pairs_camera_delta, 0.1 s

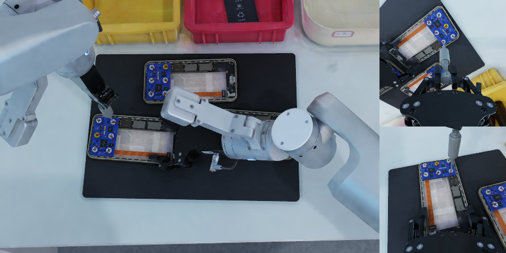R -41 19 884, -77 0 64, 23 -93 28, 63. L -136 -44 811, 9 31 95, -75 -60 27, 14. Camera 861, -8 -32 -94

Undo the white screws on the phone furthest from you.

R: position x=+1 y=+1 z=+3 rotation rx=-0.1 ry=+0.4 rz=+0.1 grip=-1 | L: position x=+0 y=+1 z=+3 rotation rx=+0.0 ry=-0.1 rz=+0.0 grip=-14
